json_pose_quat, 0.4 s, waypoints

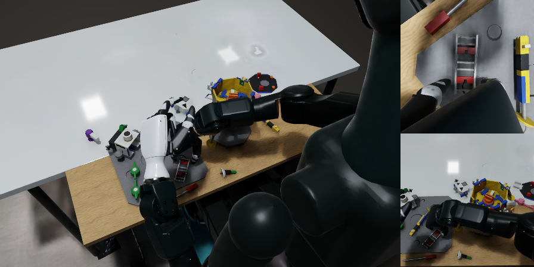R 420 160 15, -11 13 -99, 57 82 5, 45, tips -28 47 215, -21 107 209, -28 67 143, -46 80 131, -69 89 130. L 347 172 357, 41 -86 30, 75 50 42, 23, tips 8 71 218, 2 115 214, 16 73 153, 34 84 140, 58 94 142. Camera -140 383 901, 56 -28 -78, -45 -89 0
{"right": {"position": [0.420, 0.160, 0.015], "rotation": [0.071, -0.298, -0.951, -0.046], "gripper": 0.045, "thumb": [-0.028, 0.047, 0.215], "index": [-0.021, 0.107, 0.209], "middle": [-0.028, 0.067, 0.143], "ring": [-0.046, 0.080, 0.131], "little": [-0.069, 0.089, 0.130]}, "left": {"position": [0.347, 0.172, 0.357], "rotation": [0.761, 0.422, 0.416, -0.264], "gripper": 0.023, "thumb": [0.008, 0.071, 0.218], "index": [0.002, 0.115, 0.214], "middle": [0.016, 0.073, 0.153], "ring": [0.034, 0.084, 0.140], "little": [0.058, 0.094, 0.142]}}

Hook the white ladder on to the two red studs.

{"right": {"position": [0.419, 0.162, 0.013], "rotation": [0.071, -0.295, -0.952, -0.046], "gripper": 0.052, "index": [-0.021, 0.106, 0.209]}, "left": {"gripper": 0.029, "thumb": [0.008, 0.072, 0.218], "index": [0.002, 0.115, 0.213]}}
